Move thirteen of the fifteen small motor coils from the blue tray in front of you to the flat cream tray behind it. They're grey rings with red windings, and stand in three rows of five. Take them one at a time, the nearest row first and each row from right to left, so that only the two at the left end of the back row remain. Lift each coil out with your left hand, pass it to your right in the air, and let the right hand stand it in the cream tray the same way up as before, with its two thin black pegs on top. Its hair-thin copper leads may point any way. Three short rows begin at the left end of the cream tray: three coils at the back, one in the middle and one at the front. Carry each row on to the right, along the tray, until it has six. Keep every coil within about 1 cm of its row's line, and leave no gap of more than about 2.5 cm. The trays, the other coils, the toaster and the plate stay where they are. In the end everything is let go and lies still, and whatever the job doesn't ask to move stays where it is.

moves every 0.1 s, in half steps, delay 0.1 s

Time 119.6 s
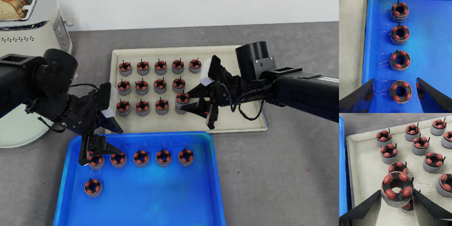C554 R511633354420553526529498596035 L471631327557582500511492401048

R522504544500530498490 L461498467
R524504546500530498490 L458500468
R524504550500534498490 L455502460
R522504546500530498490 L461500467
R522508544500530498490 L464500473
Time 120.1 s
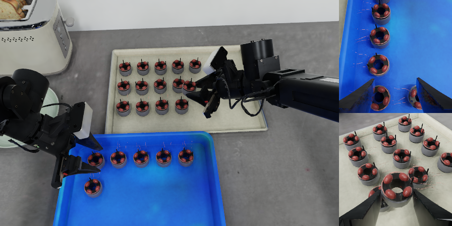C554 R515633363427554543549497587035 L460633318558582500511492401048

R523512542500528498490 L470500471
R525510542500528498490 L470500473
R518506530500520498490 L481498482
R516504527500518498490 L485498485
R514506525502516498490 L487496485
